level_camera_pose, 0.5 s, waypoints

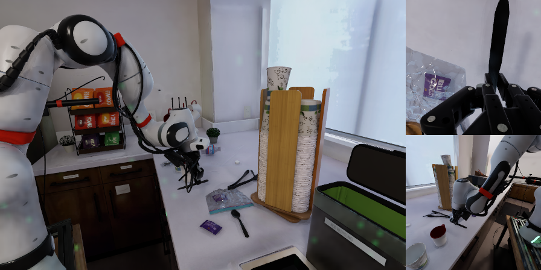R -44 452 827, 14 99 7, -49 1 87, 15. Camera 512, -1 27 96, 100 4 0
R489613457514599507451501587015

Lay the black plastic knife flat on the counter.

R492622459514598510442500581000
